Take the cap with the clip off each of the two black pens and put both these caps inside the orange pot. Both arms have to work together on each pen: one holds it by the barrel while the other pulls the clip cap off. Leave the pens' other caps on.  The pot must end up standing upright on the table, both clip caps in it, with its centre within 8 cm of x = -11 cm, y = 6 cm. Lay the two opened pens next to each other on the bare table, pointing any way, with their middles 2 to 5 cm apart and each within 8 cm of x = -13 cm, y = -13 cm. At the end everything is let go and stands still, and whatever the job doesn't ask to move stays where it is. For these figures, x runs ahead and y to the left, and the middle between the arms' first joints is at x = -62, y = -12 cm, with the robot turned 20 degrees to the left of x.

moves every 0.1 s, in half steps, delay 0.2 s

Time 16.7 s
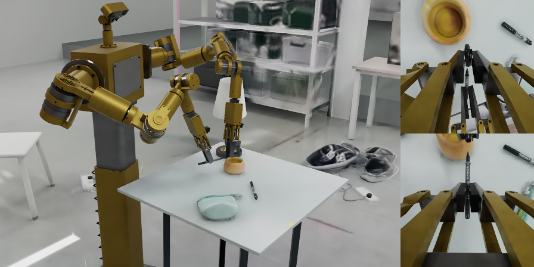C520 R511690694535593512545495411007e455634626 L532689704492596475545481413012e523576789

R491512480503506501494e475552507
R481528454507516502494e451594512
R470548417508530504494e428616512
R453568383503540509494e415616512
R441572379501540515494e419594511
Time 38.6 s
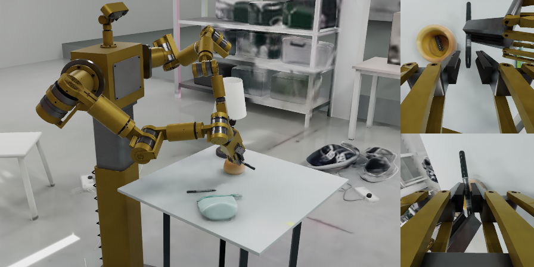C520 R544692697527572564441565452010e452641637 L532685700517597482490483402027e510567779

L500510500500500500472
L500504500500500500472
L500500500500500500485
L500500500500500500491
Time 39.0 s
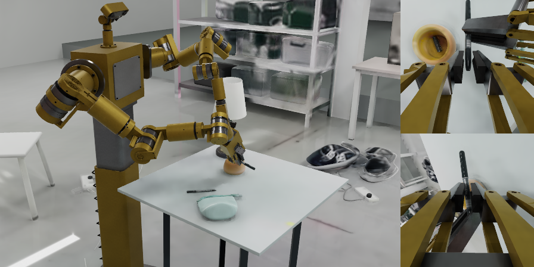C520 R544692697527572564441565452010e452641637 L532688700517597481488483402012e510568778

L500500500500500500491
L500500500500500500491
L496498501
L490496502
L486494503
L486492503e504498505
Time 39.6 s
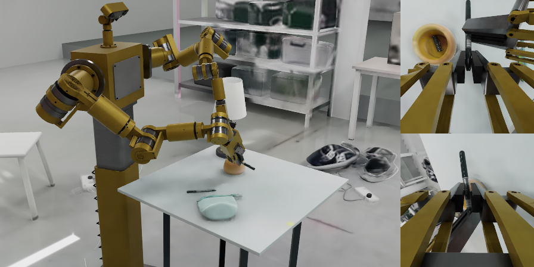C520 R543692697527572564441565452010e452641637 L532688700517597481489483402009e510568779

L485492501e504500505
L486496503
L490496502
L490494502
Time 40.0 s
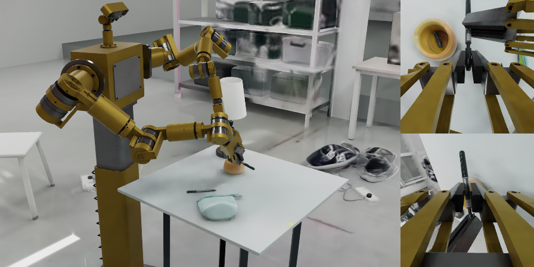C520 R543692697527572564441565452010e452641637 L529687701517597482488484402010e510567779

L492494501
L494496500
L494496500
L494496500
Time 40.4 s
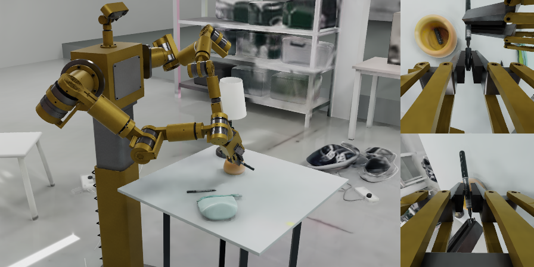C520 R543693697527572564441565452010e452641637 L527686701517597482489484402010e510566779

L494496500
L496498501
L496488501
L494478500
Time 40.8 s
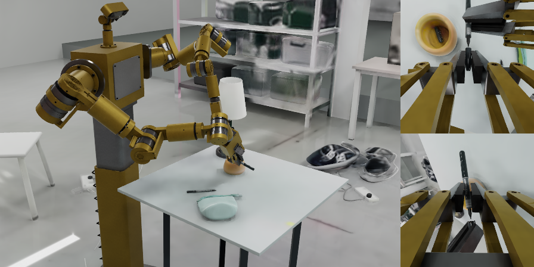C520 R543693697527572564441565452010e452641637 L526685701517597482489483402010e509565780

L497484499
L500494500e506504504
hold
hold
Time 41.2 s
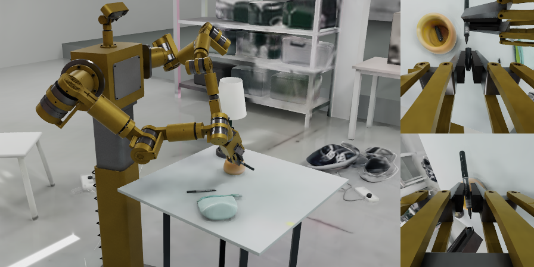C520 R543693697527572564441565452010e452641637 L525683701517597481488483402010e509563780

hold
hold
R500502494497500499491e499502498
R496506478488498496491e497506492
R489510459476492492491e495512485
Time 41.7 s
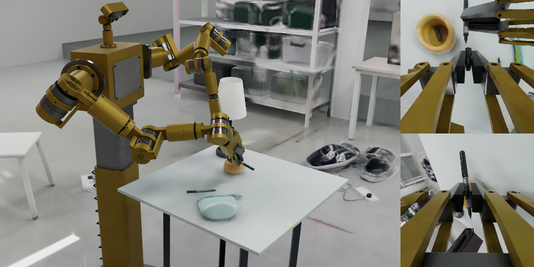C520 R543692697527572564441565452010e452642637 L525682701517597481488483402010e509564780

R481514443467488486491e491516476
R475514430460486483491e488524468
R466516423451482482491e486522462
R455518423448478481491e484522457
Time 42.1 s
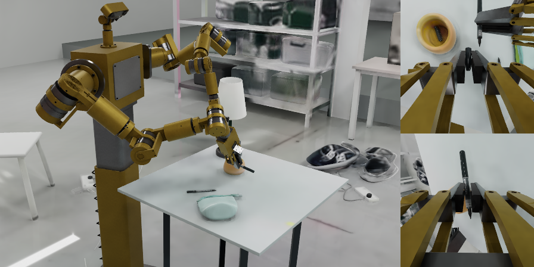C520 R541694688530581551450558436010e451644633 L525682701517597481488483402010e509564780

R446516428448476481491e483524453
R437518432446474481491e481522449
R428518437449472482491e481520449
R424520443454472485491e480518450
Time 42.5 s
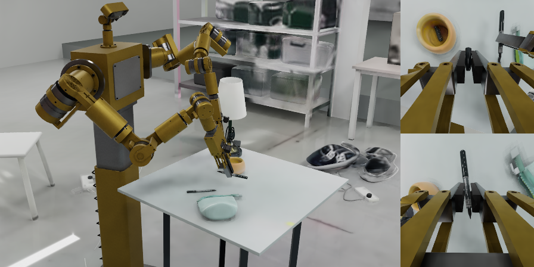C520 R530697673536591523470534411010e448649624 L525682701517597481488483402010e509564780

R422522450459474487491e481514454
R427520457464476490491e483510459
R436516464472480493491e486508467
R452512473479484495491e489506474
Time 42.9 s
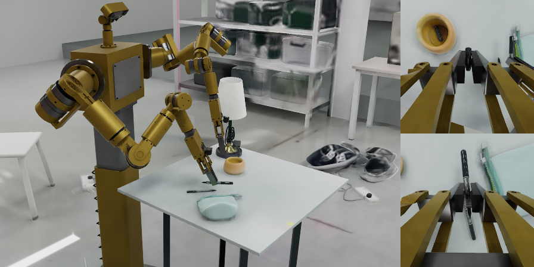C520 R513701661543590500491504401010e443653614 L525682701517597481488483402010e509564780

R473508484488490496491e493502486
R489502493e497500492
hold
hold
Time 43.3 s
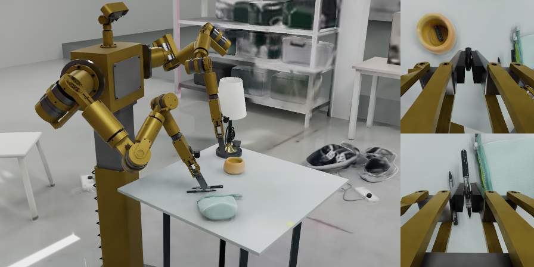C520 R505703657547588493501492400010e441654609 L525682701517597481488483402010e509564781

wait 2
L534520528506498500491e511512502
L595556585518492498491e532532512
L605564600520488497491e537538514
L549534552510494498491e521520510
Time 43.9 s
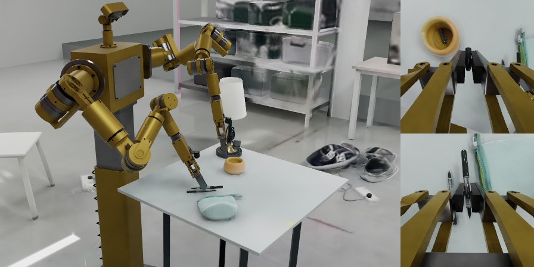C520 R505703656547588493501491400010e441654609 L530686706518597485489487401010e511565781

L509508512
hold
hold
hold
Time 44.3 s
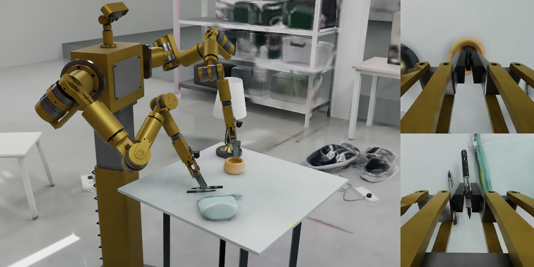C520 R505703656547588493501491400010e441654609 L541692716520598493493494400010e515570783

R500506500 L499512498
R500512500 L499524496
R500516500501502502491 L497530497501498502491
R500516500 L497530497
R498510501e504492488 L497518499
R498510501e506490487 L498518501
